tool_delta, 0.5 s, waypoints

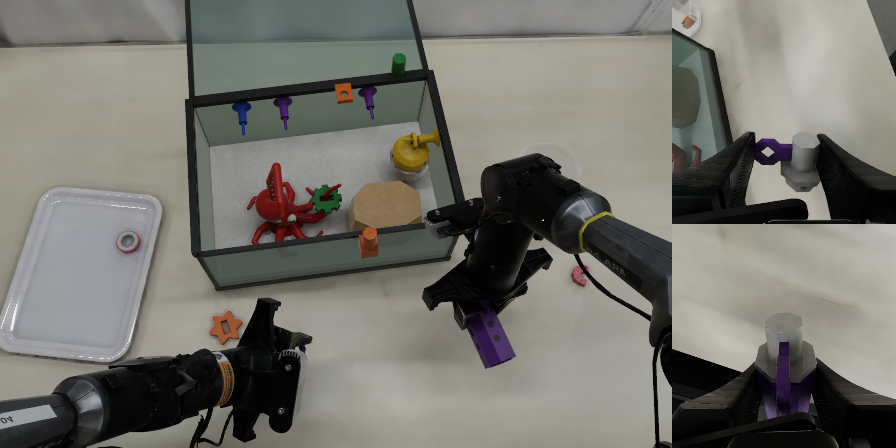R 165 750 211, -5 95 -32, 92 16 35, 37. L -62 762 150, 56 77 29, -20 47 -86, 50. Camera 852, -1 92 40, 100 1 0

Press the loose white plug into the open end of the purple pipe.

R498489501530504538463 L552502512497526544458
